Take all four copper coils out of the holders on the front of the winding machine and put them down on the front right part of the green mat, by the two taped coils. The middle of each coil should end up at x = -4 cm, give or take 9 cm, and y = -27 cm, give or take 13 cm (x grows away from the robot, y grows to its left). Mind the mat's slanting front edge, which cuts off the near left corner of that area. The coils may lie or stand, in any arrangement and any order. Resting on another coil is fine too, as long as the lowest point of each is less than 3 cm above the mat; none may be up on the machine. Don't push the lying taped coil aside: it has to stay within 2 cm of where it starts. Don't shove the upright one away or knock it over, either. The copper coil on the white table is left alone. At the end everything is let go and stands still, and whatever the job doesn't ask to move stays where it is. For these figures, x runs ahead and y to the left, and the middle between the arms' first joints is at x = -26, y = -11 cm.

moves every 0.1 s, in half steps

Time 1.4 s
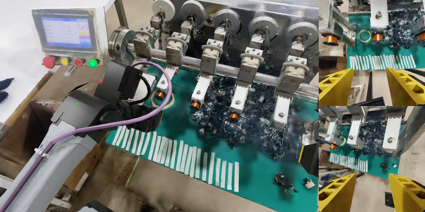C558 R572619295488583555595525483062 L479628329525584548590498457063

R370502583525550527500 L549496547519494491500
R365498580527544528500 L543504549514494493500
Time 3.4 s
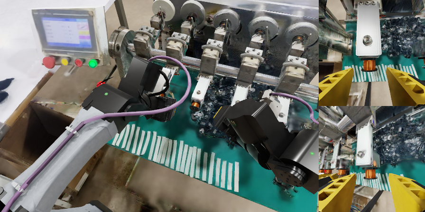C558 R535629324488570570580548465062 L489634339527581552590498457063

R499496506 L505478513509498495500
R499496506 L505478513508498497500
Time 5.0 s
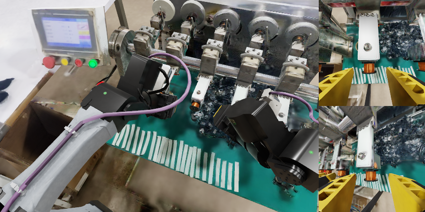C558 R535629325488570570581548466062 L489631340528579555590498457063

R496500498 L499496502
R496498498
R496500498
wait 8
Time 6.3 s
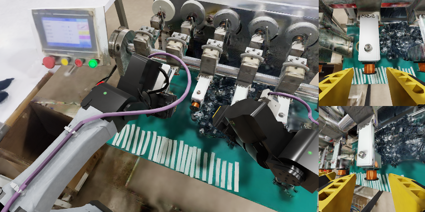C558 R534629325488570570581548466062 L489631341528579555591498458063

hold
hold
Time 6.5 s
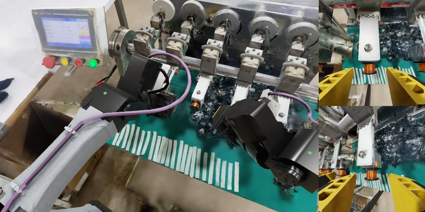C558 R534629325488570570580548466062 L489631341528579555591498458063

R500498500501502498460 L498498499500500500460
R500496500501502498460 L498500499500500500460
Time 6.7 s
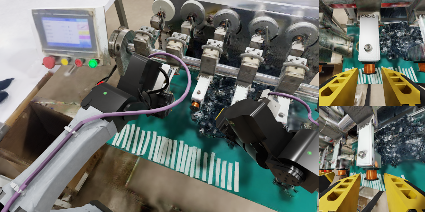C558 R534629325488570570580548465043 L489631341528579555591498458043

R498496499501502498460 L498500499500500500460
R501496498500500500474 L498500499500500500476
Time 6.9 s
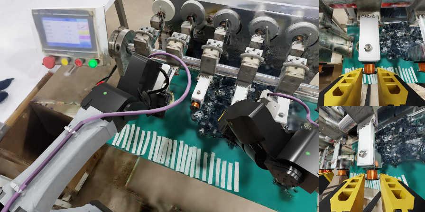C558 R534629325489570571580548465025 L489631341528579555591498458024

R501494498498500499475 L498500499500500500477
R501494498498500499475 L498500499500500500477
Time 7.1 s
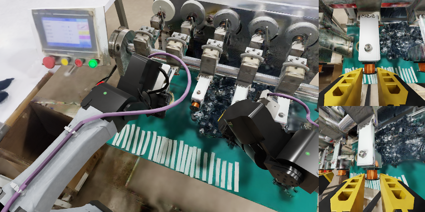C558 R534629325489570571580548465025 L489631341528579555591498458024

R494494484 L491500482500500500477
R489494471 L483500466
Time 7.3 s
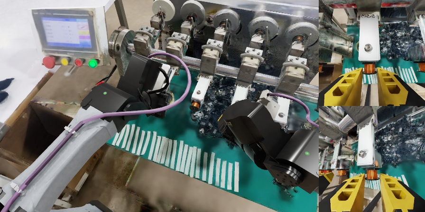C558 R534629325489570571580548465025 L489631341528579555591498458024

R481496447 L476504433
R473498425 L469508406499502502490
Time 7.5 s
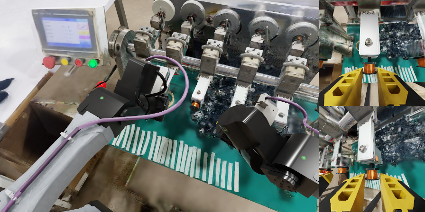C558 R531629321489569571580548465025 L488630337529577557591497458024

R488522404495484491490 L501534390498508504490
R526546397496482480490 L542570387496516505490
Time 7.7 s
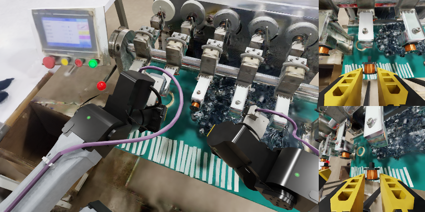C558 R527632313486571570583547469025 L488629328532574558589497454024

R574574413496476467490 L581614403489522510490
R590582436498468462490 L598622429489522508490
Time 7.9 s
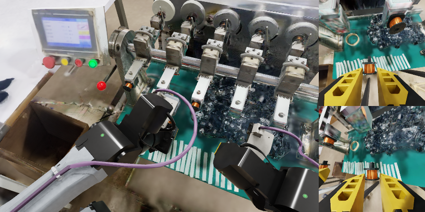C558 R532640306488574567588539473025 L495638319535578552584498446024

R595588454500458458490 L608608449496518503490
R588590459500452458490 L618604456500518500490
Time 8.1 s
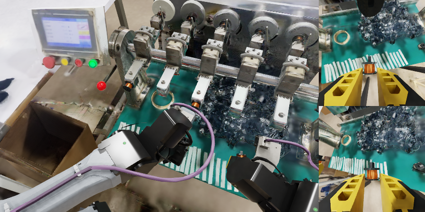C558 R540648301491576565594528480025 L504646314537579548580498441024

R580590462498450462490 L621604455503518499490
R571590462499448464490 L621602455504520497490
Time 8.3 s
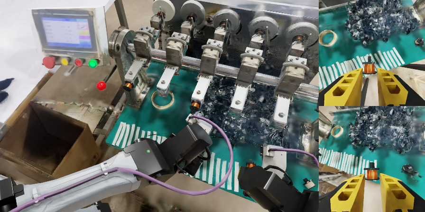C558 R546655299493577564597519487025 L511652311539580546577499436024

R563590465497450468490 L616600464504518497490
R556590466498452472490 L615600472503516495490
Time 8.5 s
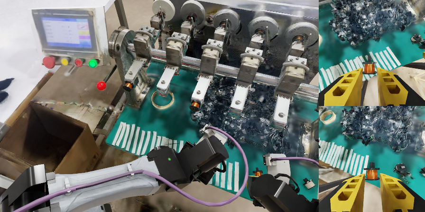C558 R554665294495579561600507499025 L523662306542580543572499431024

R543580474499460479490 L607598488502514496490
R533572476500466487490 L602594499502512496490
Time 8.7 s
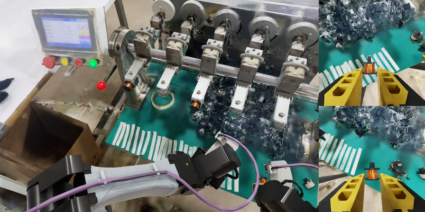C558 R558673291496580559600500507025 L530671306543580541570499428024

R520556485501474494490 L586576514504508495490
R513544491503480499490 L580552522504508491490
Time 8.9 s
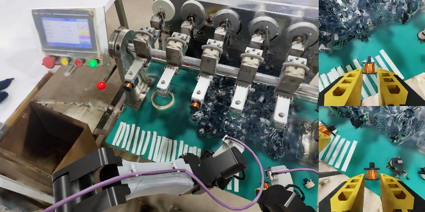C558 R561678290496581559599497511025 L534677307542581541570500428024

R505532494503486504490 L565534517504508491490
R503528495502490505490 L551532513503508493490
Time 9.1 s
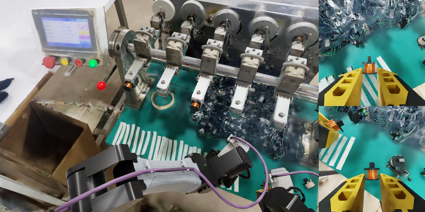C558 R562681289495581559599496513025 L539680308545579541569499428024

R503522495502492505490 L534534503501508498490
R503522495500492504490 L524536496501508503490
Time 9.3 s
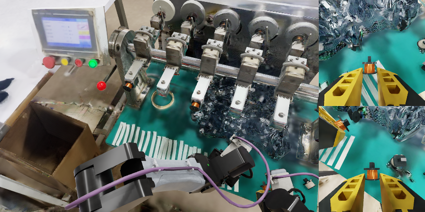C558 R562682289494580560599497514025 L543682309546578542569498428024

R503522493498494504490 L519532491501508503490
R503520493496494503490 L517530492501508503490
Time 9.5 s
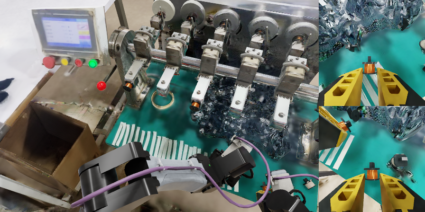C558 R562683289493579561599498514025 L543683310547578542569498428024

R503516493496494503490 L511524494501506503490
R503514493496494503490 L508520493500506504490
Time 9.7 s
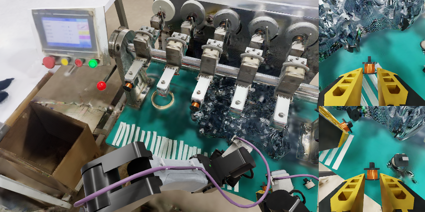C558 R562684289493579561599498514025 L544684310547577542569497428024

R503512493496494500490 L506518492500506504490
R502512492496494500490 L504518491500506504490
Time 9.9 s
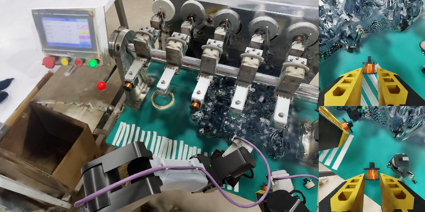C558 R562684289493579561599498514025 L544684310547577542569497428024

R502510492496494500490 L502518490499506506490
R502510492496494500490 L502520490499506506490
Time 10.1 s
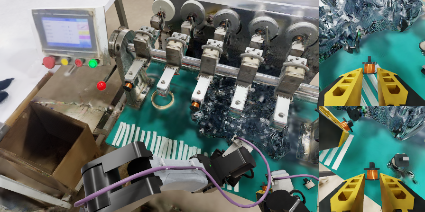C558 R562684289493579561599498514025 L544684310548577543569497428024

R502510492496494500490 L502520490499506506490
R502510492496494500490 L501520489499506506490
R502510492496494500490 L501520489499506506490
R502510490496494500490 L502520490499506506490
R504510491496494500490 L502520490499506506490
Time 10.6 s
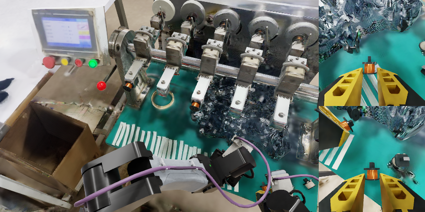C558 R562684289492579561599498515025 L544684310548577543569497428024

R503510493496494500490 L501520489499506506490
R503508493 L501520489499506506490
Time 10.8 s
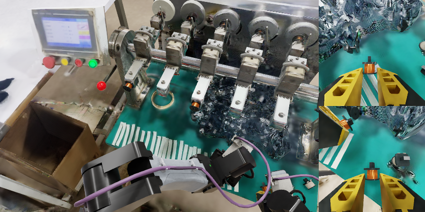C558 R562684289492579560599498515025 L544684310548577543569497428024

R501506494 L502520490499506506490
R501506494 L501520489499506506490
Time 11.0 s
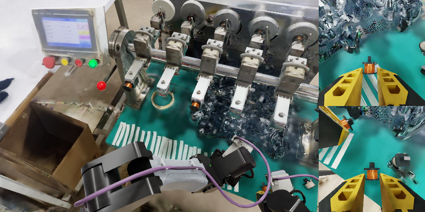C558 R562684289492579560599498516025 L544684310548577542569497428024

R503506495 L501520489499506506490
R503506495 L501520489499506506490
R503506495 L502520490499506506490
R503506495 L501520489499506506490
R503506495 L502518492499506506490
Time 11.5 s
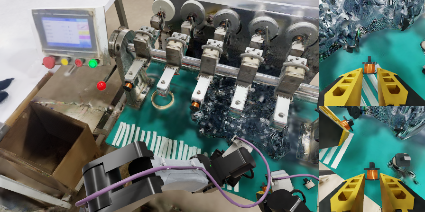C558 R562685289492580560599498516025 L544684310547577542569497428024

R501504494 L502514490499506506490
R503504495 L502514490500506504490
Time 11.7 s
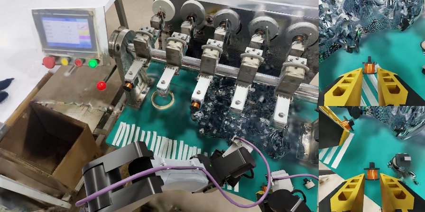C558 R562685289491579560599498517025 L544684310547577542569497428024

R503504495 L502514490499506506490
R501504494 L500516491499506506490
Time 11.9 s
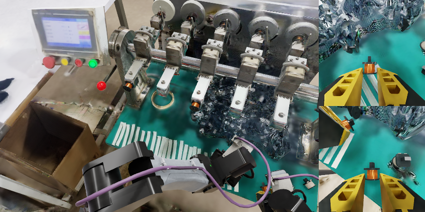C558 R562685289491579560599499517025 L545684310547577542569497428024

R503504495 L500516491499506506490
R503504495 L500516491499506506490
R503504495 L501516489499506506490
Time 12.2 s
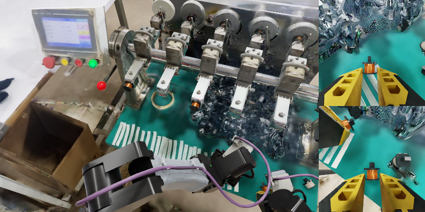C558 R562685289491579560599499517025 L545684310547577542569497428024

R503504495 L500516491499506506490
R503504495 L500514491498506504490
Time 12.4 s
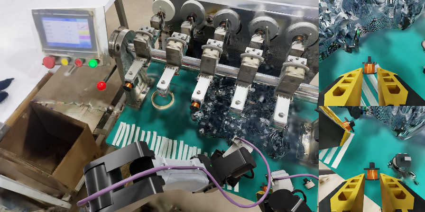C558 R562685289491579560599499517025 L544685310547578542569498428024

R503504495 L500510491498506504490
R503504495 L502510492498506504490
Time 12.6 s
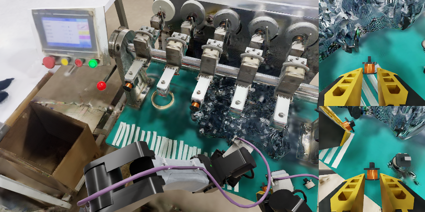C558 R562685289490579560599499517025 L544685310547578542569498427024

R503504495 L502510492
R503504495 L502510492
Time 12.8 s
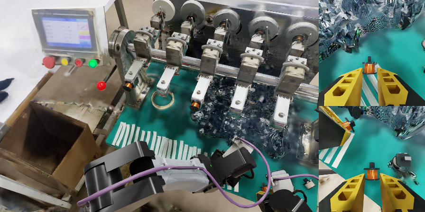C558 R562685289490579560599499517025 L544685310547578542569498427024

R503504495 L500510491
R503504495 L502510492
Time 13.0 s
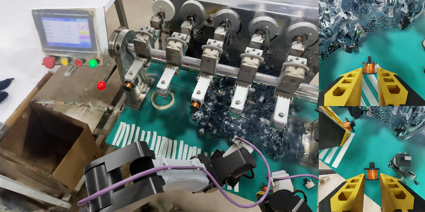C558 R562685289490579560598499517025 L544685310547578542568498427024

R502504496 L502510492
R502504496 L502508492
R502504496 L502508492
R502504496 L502508492
R502504496498500499533 L502506492497504501535
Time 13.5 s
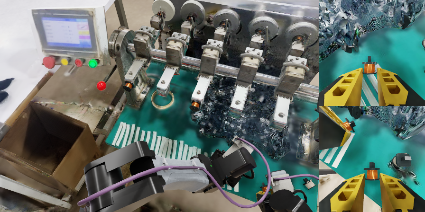C558 R562685289490579560598499517028 L544685310547578542568499427027

R502502496498500499533 L502506492499504502535
R502486496498502499527 L491492481499504502528
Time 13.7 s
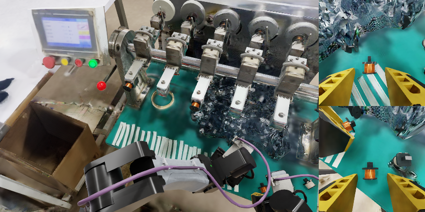C558 R562685289490580560598500518056 L544685310547578542568499427057

R504468497 L481478469
R492432503499504502500 L449448454497500501500
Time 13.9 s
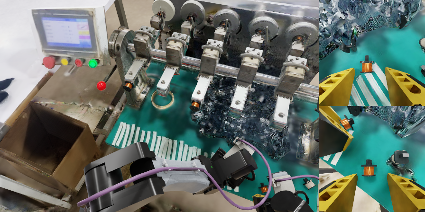C558 R563685288491580559598499518057 L545685309547578542567499426058

R477396516502506505500 L415418445
R445376532505516513500 L372406471497488505500
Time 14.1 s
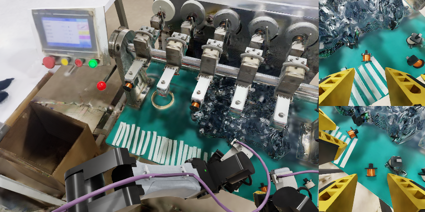C558 R561675289489580560599501517057 L541675304551576541566497425058

R426382536502522519500 L348416499497482507500
R412402542501532521500 L329442530496476514500
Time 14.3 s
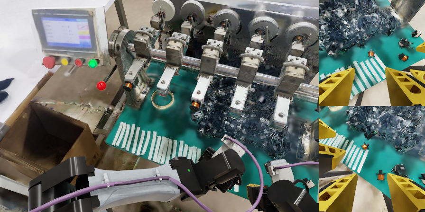C558 R555667291485578560598506517057 L535666303553573542566495425058

R408416550502540523500 L315464546493472519500
R403422556503544526500 L318472549492474521500
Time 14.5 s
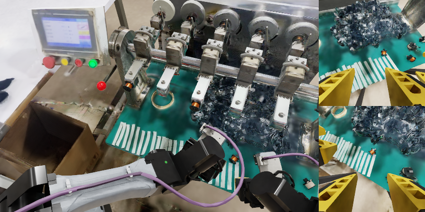C558 R545661295486580559599511509057 L520658311548572549575495434058

R400412561508548530500 L325474539491482520500
R397408564512548532500 L330474533489486519500
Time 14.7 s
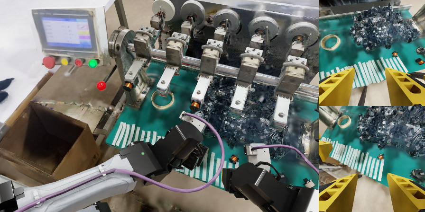C558 R538657299485579560599517502057 L511653316544572553580496439058

R396410562512548532500 L333476526487490518500
R399414559510548531500 L342474521485492517500
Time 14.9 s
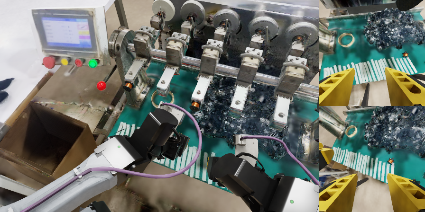C558 R526649305484576563596527492057 L494649323537574557585498448058

R399416559508548530500 L353464521485494513500
R405418566509548528500 L365448523488496507500
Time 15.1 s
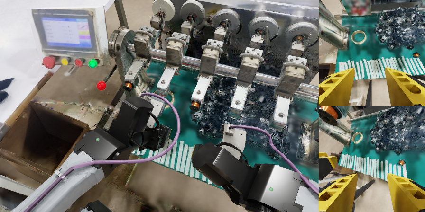C558 R517642310484574565592535483057 L482644328531575558589499454058

R411422571507546528500 L370442523489498504500
R443436584508540521500 L394446537490502502500
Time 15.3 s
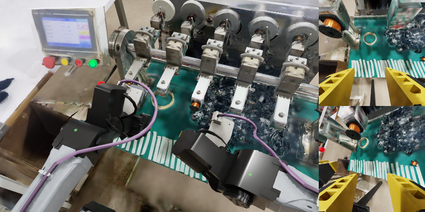C558 R508636316483572567587543476057 L469638334526575560592500461058

R472448593506534516500 L420450553488504501500
R506468587504526506500 L470472563487510499500
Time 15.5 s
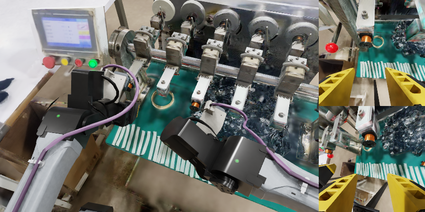C558 R505631322483571569583547471057 L462633341524576561593500463058

R524478584504522502500 L502488561487512499500
R524490562503514499500 L521498541490512498500
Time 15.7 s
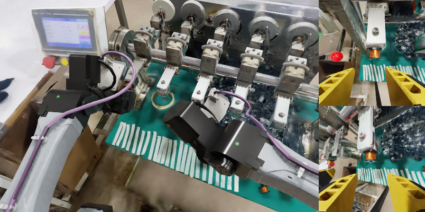C558 R508630329487570570581548467057 L461632348524577559593500462058

R514496546501508498500 L523498526493510497500
R504498533 L521498512494508495500
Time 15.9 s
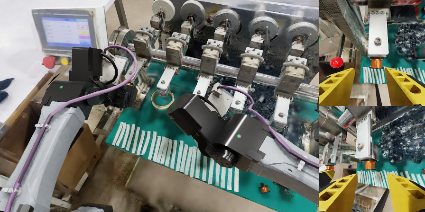C558 R510629331488570570580549465057 L462631351524577558592500462058

R500498529 L522498506495508496500
R497498521 L519500498495508496500
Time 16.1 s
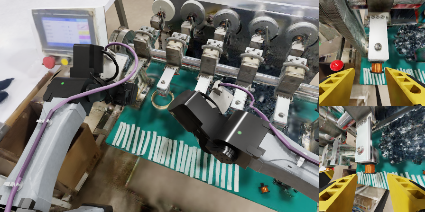C558 R510629332488571570580548465057 L463631352525578558592500461058

R494498517 L517502492495506496500
R493498514 L513502491495506496500
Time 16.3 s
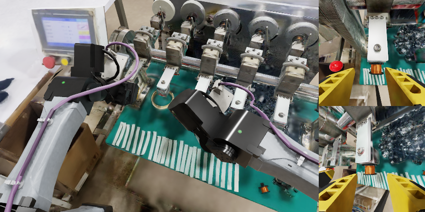C558 R510629333488571570580548465057 L463631353525578558592500461058

R494498513 L513502491495506496500
R494498513 L513502491495506496500
